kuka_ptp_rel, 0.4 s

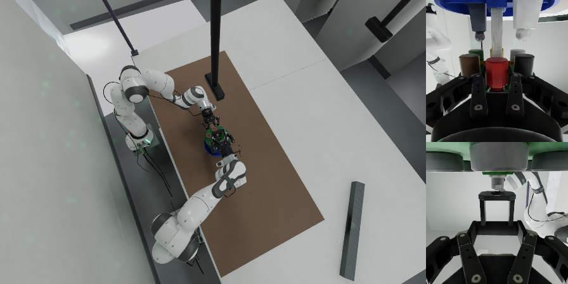R joints 26 0 -1 -127 108 112 50, 482 41 329, 6 100 -1, -100 6 1, 64. L joints 19 11 -30 -129 -87 97 -40, 485 96 211, -8 -100 -2, 100 -8 0, 35. Camera 273 -331 1453, 13 28 -95, 91 -42 0

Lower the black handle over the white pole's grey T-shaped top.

R: GRIP(24.1)
L: GRIP(0.5)
